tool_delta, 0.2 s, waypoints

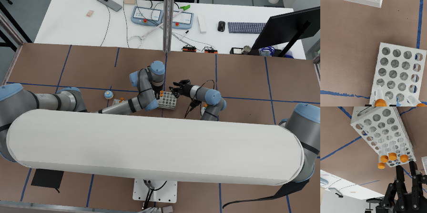R 81 1123 651, -65 55 53, -63 0 -77, 36. L -17 1240 646, -2 100 -2, -1 2 100, 29. Camera 1394, 0 91 42, 100 0 0

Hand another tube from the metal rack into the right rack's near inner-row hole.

R500500500500500500500 L499500508500501497499
